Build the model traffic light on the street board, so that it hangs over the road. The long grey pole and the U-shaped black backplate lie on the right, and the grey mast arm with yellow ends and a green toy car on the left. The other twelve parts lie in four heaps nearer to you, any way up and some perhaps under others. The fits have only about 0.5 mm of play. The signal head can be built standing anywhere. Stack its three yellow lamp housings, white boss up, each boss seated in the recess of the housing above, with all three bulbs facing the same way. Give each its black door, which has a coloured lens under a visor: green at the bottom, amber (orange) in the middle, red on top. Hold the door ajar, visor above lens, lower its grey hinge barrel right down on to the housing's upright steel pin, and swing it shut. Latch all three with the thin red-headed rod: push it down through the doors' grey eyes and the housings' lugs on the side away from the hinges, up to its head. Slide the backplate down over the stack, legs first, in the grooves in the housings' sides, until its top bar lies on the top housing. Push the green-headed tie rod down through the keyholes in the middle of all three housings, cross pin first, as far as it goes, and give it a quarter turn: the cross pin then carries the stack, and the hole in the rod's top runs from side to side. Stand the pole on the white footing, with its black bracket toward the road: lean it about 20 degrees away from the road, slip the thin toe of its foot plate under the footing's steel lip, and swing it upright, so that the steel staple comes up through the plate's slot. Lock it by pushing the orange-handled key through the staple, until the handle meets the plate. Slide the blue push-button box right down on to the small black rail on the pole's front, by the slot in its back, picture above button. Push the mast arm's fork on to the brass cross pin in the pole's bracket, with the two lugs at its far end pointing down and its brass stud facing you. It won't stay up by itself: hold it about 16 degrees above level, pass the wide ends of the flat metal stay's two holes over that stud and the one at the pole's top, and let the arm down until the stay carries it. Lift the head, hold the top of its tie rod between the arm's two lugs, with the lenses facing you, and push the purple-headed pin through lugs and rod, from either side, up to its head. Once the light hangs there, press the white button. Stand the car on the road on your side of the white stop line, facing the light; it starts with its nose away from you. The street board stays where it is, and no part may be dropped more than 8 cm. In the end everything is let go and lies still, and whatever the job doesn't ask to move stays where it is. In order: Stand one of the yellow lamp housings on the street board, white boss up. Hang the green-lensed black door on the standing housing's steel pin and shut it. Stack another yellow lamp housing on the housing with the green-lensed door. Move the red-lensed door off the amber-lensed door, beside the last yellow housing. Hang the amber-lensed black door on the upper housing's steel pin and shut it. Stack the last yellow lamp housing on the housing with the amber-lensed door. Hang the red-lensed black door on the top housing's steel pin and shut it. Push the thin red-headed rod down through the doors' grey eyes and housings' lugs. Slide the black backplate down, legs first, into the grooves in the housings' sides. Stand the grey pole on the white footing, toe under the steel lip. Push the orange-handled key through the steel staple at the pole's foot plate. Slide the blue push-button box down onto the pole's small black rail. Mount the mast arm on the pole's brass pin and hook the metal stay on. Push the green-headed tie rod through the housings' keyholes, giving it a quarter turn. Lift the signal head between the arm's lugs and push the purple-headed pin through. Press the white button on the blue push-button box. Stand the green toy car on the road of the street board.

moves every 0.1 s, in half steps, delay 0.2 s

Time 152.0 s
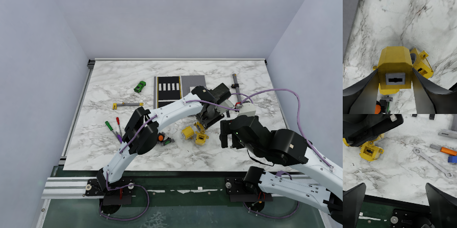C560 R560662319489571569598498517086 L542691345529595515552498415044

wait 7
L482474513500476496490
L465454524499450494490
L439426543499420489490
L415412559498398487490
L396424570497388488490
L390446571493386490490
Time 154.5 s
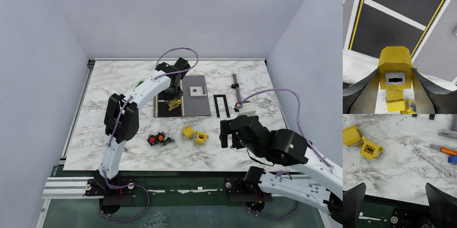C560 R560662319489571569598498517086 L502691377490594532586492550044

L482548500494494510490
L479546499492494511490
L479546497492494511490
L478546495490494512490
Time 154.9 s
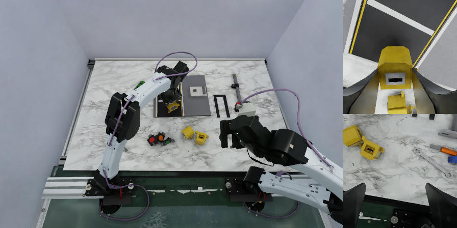C560 R560662319489571569598498517086 L502693378490594532586492550044

L478544495490496512490
L480534496494496510490
L484516494496498506490
L492500497
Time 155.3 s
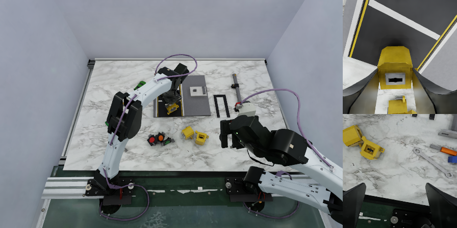C560 R560662319489571569598498517086 L500699377486595528585497552044

L500490500
L503488501
L503490501
L503490501
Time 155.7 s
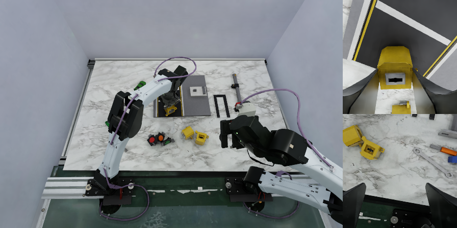C560 R560662319489571569598498517086 L499700377484595527585499552044

L503490501
L503490501
L503490501
L503490501
L503490501
L504496500
L506502499
L508506498
L508506498
L506504499
L506504499
L506504499
L505504497
L504504498
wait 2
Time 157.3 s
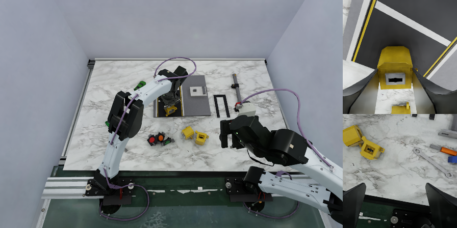C560 R560662319489571569598498517086 L499701377485595528585499553044

hold
L502498499500500500518
L501494502500500500518
R463510498481508520460 L501492502500500500517
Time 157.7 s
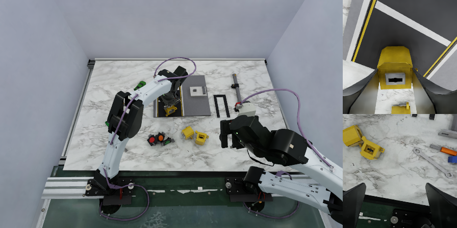C560 R560662319489571569598498517086 L499701377485595528585498553044

R424520495461518539460 L500490500
R390532502439534552470 L500486500
R367538511423548557500 L500484500
R363538515420560555500 L496462482495506503500
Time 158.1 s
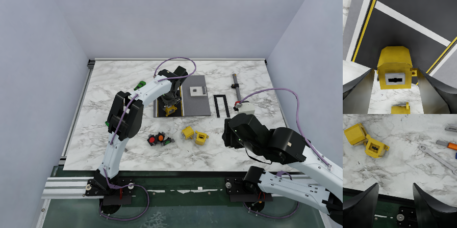C560 R554665319486578561599509511046 L499701377485595528585498553061

R366534516420566550500 L492442466488512508500
R373524513422570545500 L488412493492534502500
R378520515423574538500 L487392524497556495500
R384522514419578530500 L468416567507572492525
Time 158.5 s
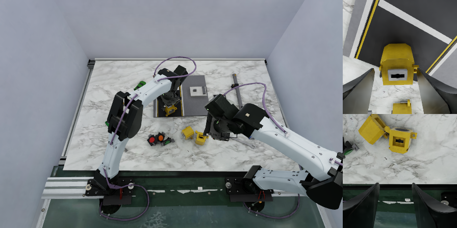C560 R536673324485594530594523475045 L498696376484595526586501551061

R391524509416578523500 L446448595512576492525
R396524506415580517500 L426486585507554497518
R400522504415580512500 L430504572504534498500
R404524509424574508500 L465506542501522497500
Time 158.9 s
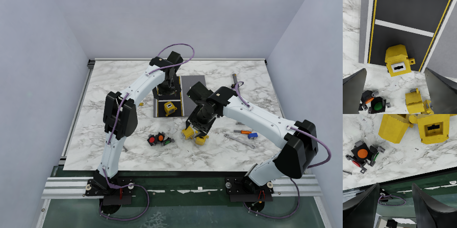C560 R519679331481598502576516437045 L492686386495594534596496526085

R408526516432566506500 L493506521501518497500
R435540503451544499500 L508508512498514496500
R460552486465522497500 L513508509498512496500
R484536477478510495500 L512508507498510496500
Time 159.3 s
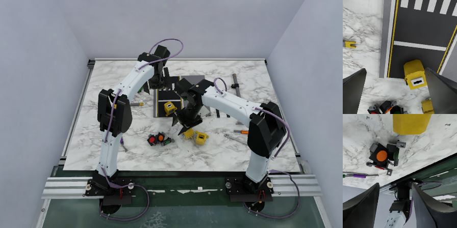C560 R505686336475595482554498416045 L486686391496593536598496521085

R492516479484506499500 L512508507498510496500
R498506477487504500500 L510510506498508496500
R498506474486504498500 L507512505
R500506473486504498500 L504516503
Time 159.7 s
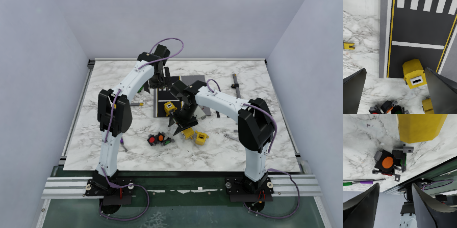C560 R503690337475595479551495414045 L487685391499593536598494518085

R502506472486504498500 L501514502
R503506474486502498500 L500508500
R505506478489500496500
R504502485492500497500 L500496500
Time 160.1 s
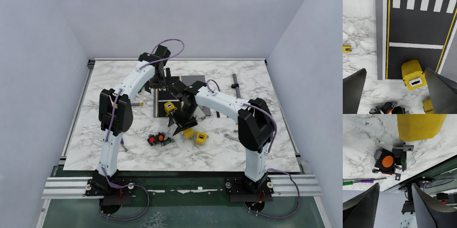C560 R503690336474594477549492413045 L487687392500594534599494516085

R505504491 L498496501
R505504496
R504504498
R503504501
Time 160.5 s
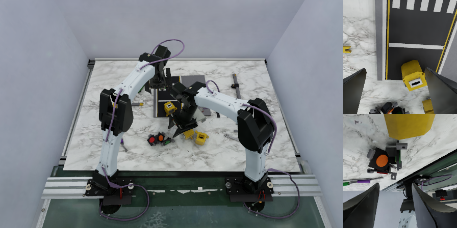C560 R503690334475593474549489414045 L487687392500594535599494516085

hold
hold
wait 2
R493526495502500499480
R487554486503500501480
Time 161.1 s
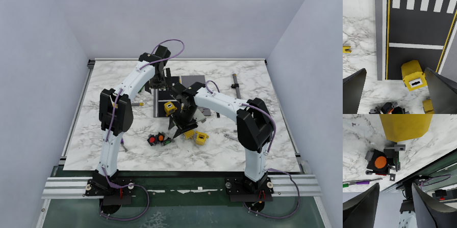C560 R503691334475593473549488414045 L487687392500594535599494516085

R481566485503500501485
R475564490
R472536507507502505500
R478516515510502506500
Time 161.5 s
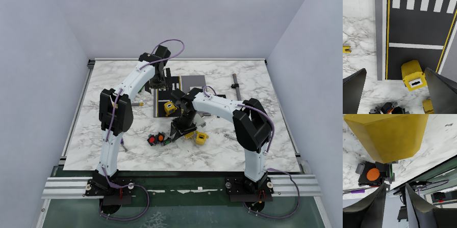C560 R503699329478593470550484415025 L487687392500594535599494516085

R488514512508502503500
R492506511507502501500
R494502510507502501500
R494502510507500501500
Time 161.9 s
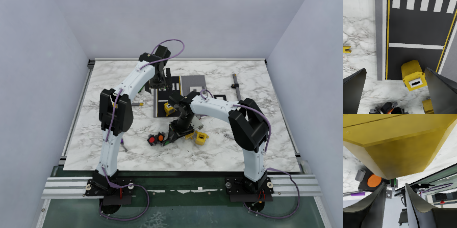C560 R501701330475593471549487414025 L487687392500594535599494516085

R495500509507500501474
R498500505504500500474
R499500503502500499484
hold
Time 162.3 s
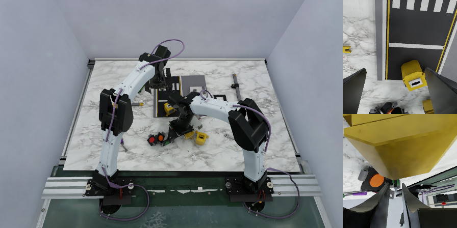C560 R500701331475593474549489414003 L487687392500594535599494516085

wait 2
R500474500
R500450500
R500426500
R498402501
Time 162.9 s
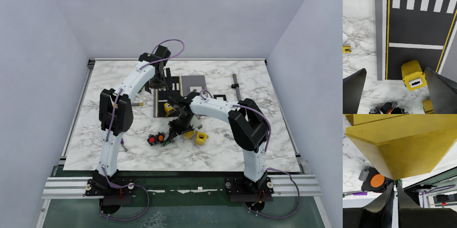C560 R501701331476593473549488414003 L487687392500594535599494516085

R496412502
R499430498
R503448496
R501456497
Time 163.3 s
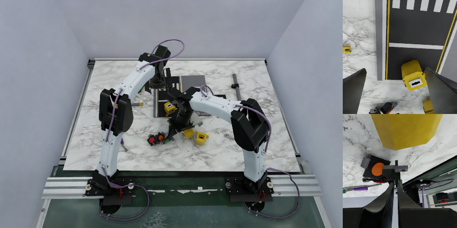C560 R500694331477594473549487414003 L487687392500594535599494516085

R498458501505500506497
R495458503506500508497
R495460503506500508497
R495470503503500507497
